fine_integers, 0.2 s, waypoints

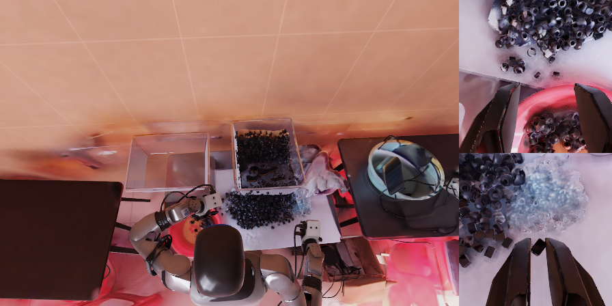R 153 -331 59, 79 -8 -60, -12 -99 -2, 10. L 235 34 121, 14 -53 -84, -98 -20 -4, 39. Camera 23 -13 1073, 43 -3 -90, -7 -100 0
15348,-33065,5945,27749,-1718,13825,960,23533,3351,12132,21041,-17357,6654,3853

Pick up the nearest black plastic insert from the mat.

13571,-36512,3818,27484,-2508,13221,0,22390,1763,8511,21512,-19600,3498,2224
